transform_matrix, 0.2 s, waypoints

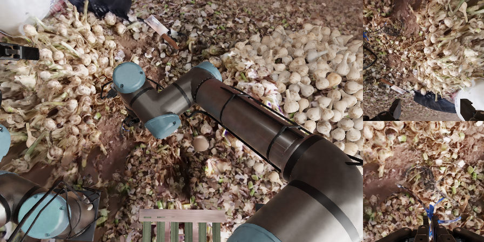R 327 134 264, 0 1 -100, 79 -62 0, 8. L 372 401 568, 46 -2 -89, 2 100 -1, 88. Camera 41 -12 1162, 30 2 -95, 7 -100 0
right matrix: 0.619 0.786 0.003 0.327 0.786 -0.619 0.007 0.134 0.007 -0.002 -1.000 0.264; gripper: 0.008
left matrix: -0.886 0.022 0.463 0.372 0.016 1.000 -0.018 0.401 -0.463 -0.009 -0.886 0.568; gripper: 0.088

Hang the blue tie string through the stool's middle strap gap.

right matrix: 0.581 0.814 0.003 0.318 0.814 -0.581 0.000 0.129 0.002 0.002 -1.000 0.268; gripper: 0.000
